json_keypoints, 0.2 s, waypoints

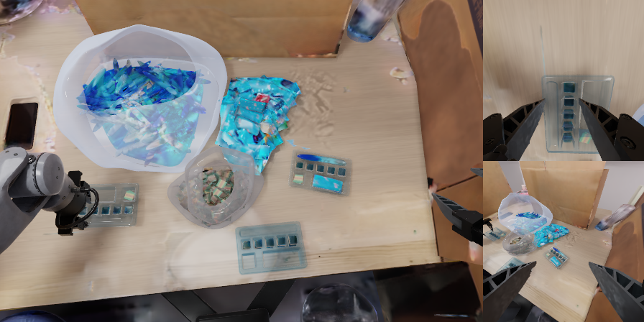R 251 -394 330, 74 31 -59, 40 -92 2, 82. L 357 306 42, -1 -2 -100, 100 -6 -1, 54. Camera 94 -31 848, 41 -4 -91, -10 -99 0
{"right": {"points": [162.1, -431.4, 400.5, 230.9, -347.2, 328.6, 271.9, -440.8, 330.8]}, "left": {"points": [358.4, 307.6, 161.8, 394.1, 303.6, 41.5, 320.6, 307.9, 42.0]}}

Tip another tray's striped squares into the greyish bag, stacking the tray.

{"left": {"points": [374.7, 285.5, 204.0, 415.7, 287.9, 86.2, 350.4, 308.3, 83.7]}}
